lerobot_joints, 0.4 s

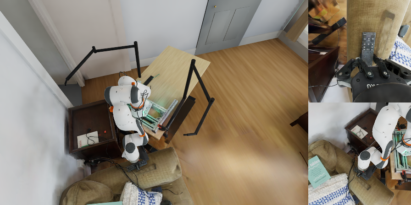R joints 21 29 10 -140 -16 174 77, 400 288 226, 6 10 -99, 52 84 12, 44. Camera 583 586 1640, -46 -31 -83, -57 83 0
{"j1.pos": 21.3, "j2.pos": 28.6, "j3.pos": 9.9, "j4.pos": -140.4, "j5.pos": -16.2, "j6.pos": 174.3, "j7.pos": 77.1, "grip.pos": 50}

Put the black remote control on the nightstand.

{"j1.pos": 22.0, "j2.pos": 17.7, "j3.pos": 15.1, "j4.pos": -144.1, "j5.pos": -12.1, "j6.pos": 163.2, "j7.pos": 78.3, "grip.pos": 4}
